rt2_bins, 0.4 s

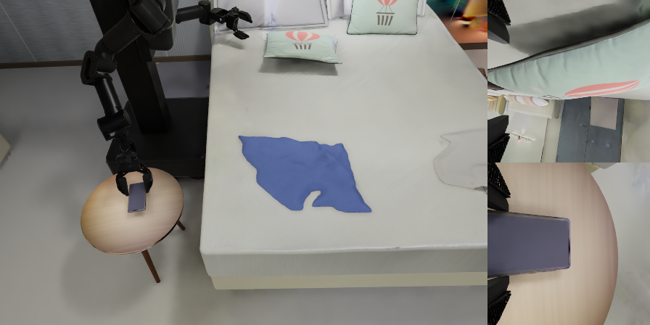R -125 -668 -77, 11 -64 -76, -99 -17 -1, 76. L 403 346 136, 84 -50 -21, 23 -1 97, 82. Camera 400 -1508 1110, -3 65 -76, 100 0 -5

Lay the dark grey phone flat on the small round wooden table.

0 126 134 111 128 129 129 145 128 128 128 128 128 128 0
